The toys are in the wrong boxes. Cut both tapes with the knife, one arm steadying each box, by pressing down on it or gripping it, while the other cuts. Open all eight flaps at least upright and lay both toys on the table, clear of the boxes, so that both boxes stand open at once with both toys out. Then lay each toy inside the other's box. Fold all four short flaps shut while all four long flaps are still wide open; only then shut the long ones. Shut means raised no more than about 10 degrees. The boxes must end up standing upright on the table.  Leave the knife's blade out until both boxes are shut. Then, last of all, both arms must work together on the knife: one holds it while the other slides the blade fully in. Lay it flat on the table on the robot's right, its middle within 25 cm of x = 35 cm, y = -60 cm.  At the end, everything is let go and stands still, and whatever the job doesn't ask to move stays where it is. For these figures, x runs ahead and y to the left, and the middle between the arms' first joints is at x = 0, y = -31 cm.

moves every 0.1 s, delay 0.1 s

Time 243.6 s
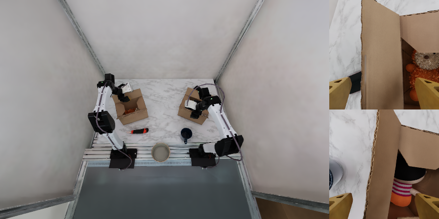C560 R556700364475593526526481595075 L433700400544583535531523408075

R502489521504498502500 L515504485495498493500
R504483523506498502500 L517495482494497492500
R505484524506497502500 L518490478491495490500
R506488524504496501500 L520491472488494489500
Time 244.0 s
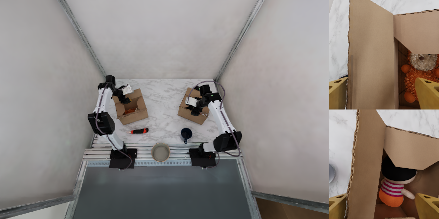C560 R558698371475593528526478594075 L434700397545582535533521408075

R507495525503495501500 L521495467485493488500
R507501525503495501500 L523499464483493487500
R506507524505495501500 L523506465480493486500
R505510526507495501500 L522513467478493485500
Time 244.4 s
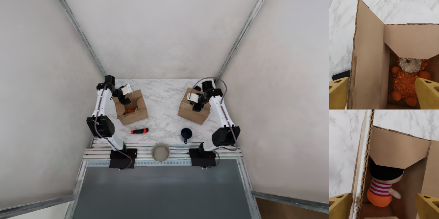C560 R561697378474592529524477594075 L437696391547582533540514409075

R504514526509495501500 L520518471477492485500
R503521524508495501500 L519520472477492485500
R500523516506495501500 L518521475478492486500
R498521511504496501500 L518522477478492486500
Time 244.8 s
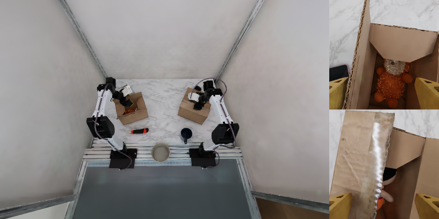C560 R563702384473591532521473594075 L439698386551582526547498412075

R497515507504497501500 L516522480478492486500
R497511506503498502500 L515523483478493486500
R497512504502498501500 L513522486481494488500
R498513503 L511524487483496490500
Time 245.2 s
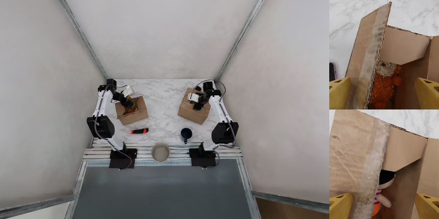C560 R563704385472590534520471594075 L441700384555580522552487416075

R498515502 L510525488485497491500
R499517501 L509525489486498492500
R500507494497499500500 L509524491487498492500
R501498488494499499500 L508524492488498493500
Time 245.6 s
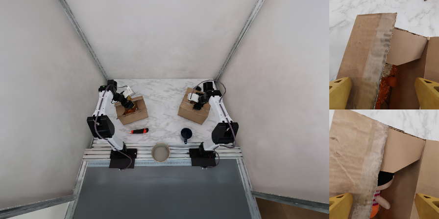C560 R563704386471589535520470593075 L442701383557580520553483417075

R501485492497499499500 L508524493489499493500
R501472499500499499500 L508525494490499493500
R501476501 L507523495490499494500
R502488499 L507512490488499493500
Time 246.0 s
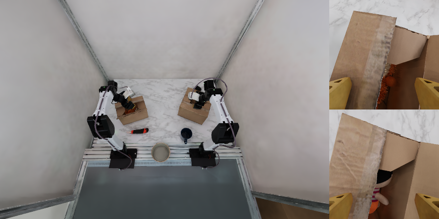C560 R563698386471589535519469593075 L442703382557580518553480417075

R502501495 L506503487486499493500
R501505495497500499500 L506497485485498493500
R501503497 L507497487487499493500
R501502497 L506498491489499494500
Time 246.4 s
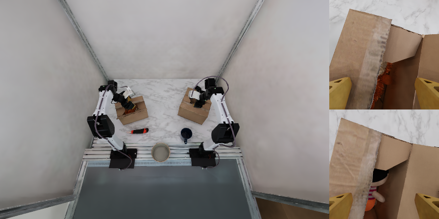C560 R563696386471589536519469593075 L442701380558580515553477418075

R501502497 L505499495491499494500
R501502498 L505498498493499494500
R501501498 L504500500494499494500
L504501500493499494500
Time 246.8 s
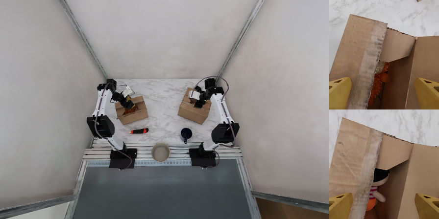C560 R563696386471589535519469593075 L442697380558580515553477418075

L504501500494499494500
L503501501494499494500
L503503500494499494500
L504505500493499494500
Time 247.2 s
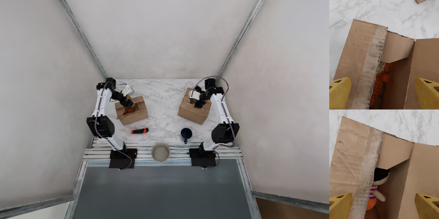C560 R563696386471589535519470593075 L442695381558580517553479418075

L504508499493499494500
L504510498492499494500
L504510498492499494500
L504510499492499494500
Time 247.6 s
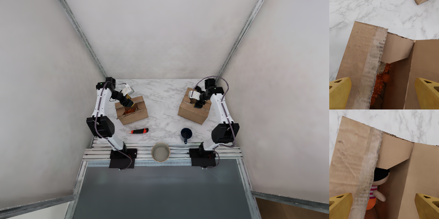C560 R563697386471589535519470593075 L442694381558580517553479418075

L503508499493499495500
L502505499496499496500
L501500498498499498500
L501499498
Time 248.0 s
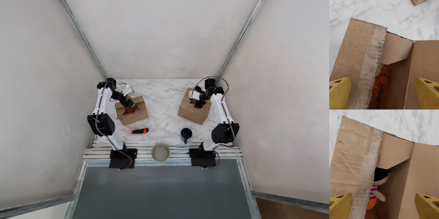C560 R563697385471589535519470593075 L443696381561578513552472419075

hold
hold
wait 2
R504496510496502507500 L498496489502498507500
R509493519492504514500 L496492478504496513500
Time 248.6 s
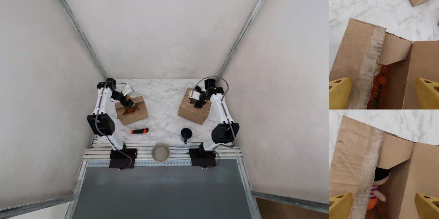C560 R564697385471589534519470594075 L443696381562578512552471420075

R512489527489505521509 L493488468507494520500
R509489529487505524509 L490483466511493524500
R506490528488504526510 L489485471512493525496
R504490529491503526506 L486491477510492524500
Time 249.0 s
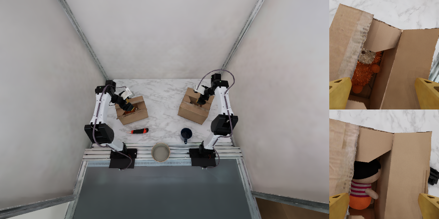C560 R571695395462587529530482594084 L443691369550585518560481422075

R501492524494502523500 L485498486508492521500
R506505518493504522500 L484499486510491521500
R508513513492505521500 L485498484512491521500
R508514510493505518500 L486496488512493518500
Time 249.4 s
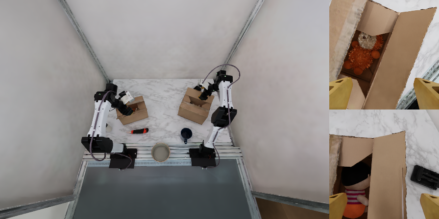C560 R575695403448581527538494592088 L441690361534591524566495425072

R502508508495503513500 L486496490514493518500
R495500506498501509500 L485501493514493518500
R492496504499500508500 L487504492514494518500
R492496504499500507500 L487499499513495514500
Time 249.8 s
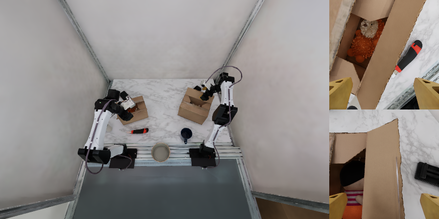C560 R578698404443578525542501591088 L440691353521593530568508427072

R493497504499500506500 L490497504513496510500
R493498504499500506500 L493499507512497508500
R494499503499500505500 L496501505511499507500
R496501501498500504500 L497499505512499506500
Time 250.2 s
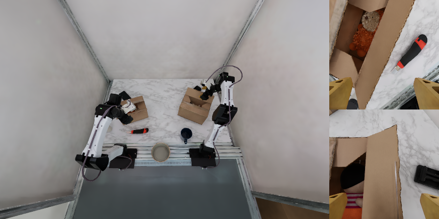C560 R577697405440576526541501591088 L439692349514593534568516429072

R498501501 L497497506512499505500
L498498506512499505500
L498497507511499505500
L498496509511498505500
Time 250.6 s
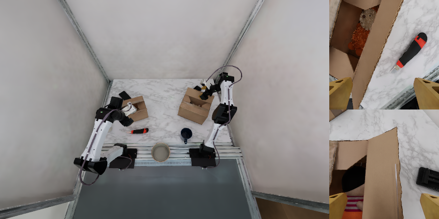C560 R577697405438575525541504591088 L439693346513592537567519428072

L496495512510498504500
L496495513510498504500
L495495513509498504500
L495494513509498504500
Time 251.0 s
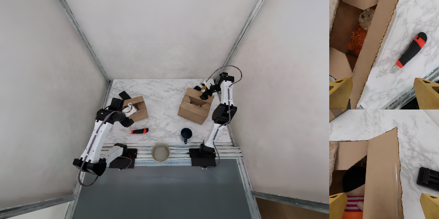C560 R577697405438575525541504591088 L440694346513592538567520428072

L495494512509498503500
L496495511508498503500
L498495509506499502500
L499496507504500501500
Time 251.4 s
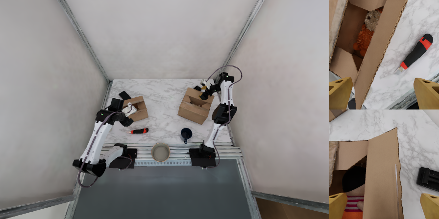C560 R577697405438575525541504591088 L439693348510590542567525430072

L500498504
hold
hold
hold
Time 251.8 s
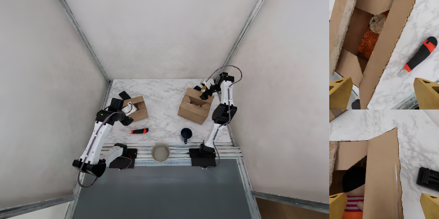C560 R577697405438575525541504591088 L439692349509589545567528431072

hold
R495506502 L501507503500500500500
R490511505501500499500 L502514508
R487517508 L502519512501499500500
R483520510503500499500 L503518516
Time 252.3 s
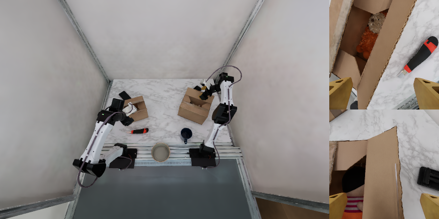C560 R576699405438575524542506590088 L439695350509589544567528431072

R481517509504499498500 L502518517502498500500
R482515507504500498500 L502519517501497500500
R486505501505500498500 L500513517
R490497495506500498500 L498504518
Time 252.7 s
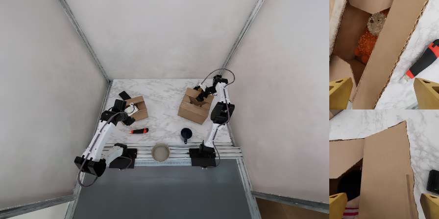C560 R570708406437575521541510591088 L439701353508589545567528432072

R491490490507500497500 L496496518
R492485488508500497500 L494492518
R491480491505506497500 L493484521499498498500
R491477493501511498500 L494478523499498497500
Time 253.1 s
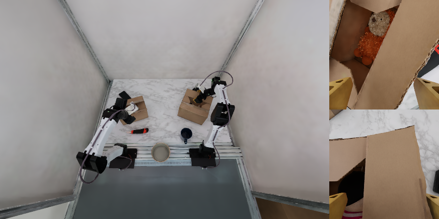C560 R568708403437575522542510590088 L438703357506590544569528433072

R490474492499515498500 L493479525497497496500
R489473490499517497500 L493485521493498495500
R488475486499517496500 L492493521490497494500
R489477485499517496500 L492499521489497493500
